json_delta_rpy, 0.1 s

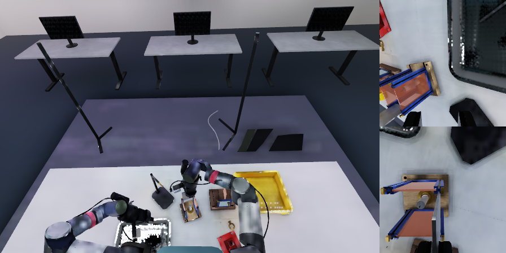R 400 29 231, -5 16 -99, 95 31 0, 3. L 240 244 210, 1 -57 -82, 0 82 -57, 29. Camera -84 -27 1337, 69 3 -73, 1 -100 -3

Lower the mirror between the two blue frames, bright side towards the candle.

{"right": {"position": {"x": -0.1, "y": 0.3, "z": -4.1}, "grip": 0.00}, "left": {"grip": 0.65}}
